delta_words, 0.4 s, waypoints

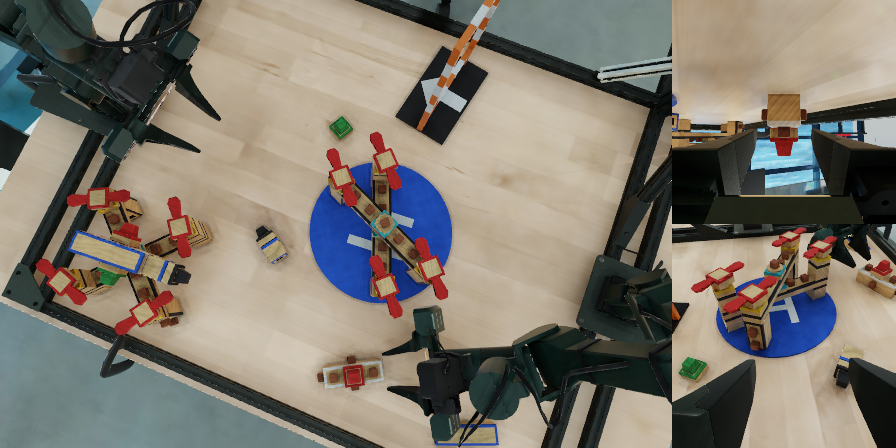R -189 568 216, 77 48 -43, -49 0 -87, 48. L 80 723 -124, -86 50 -11, 13 0 -99, 49. Camera 766, -1 99 15, 100 1 0

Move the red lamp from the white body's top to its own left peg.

R right 0 tipaway 0 open 1 L left 18 down 18 near 3 tipaway 0 open 1
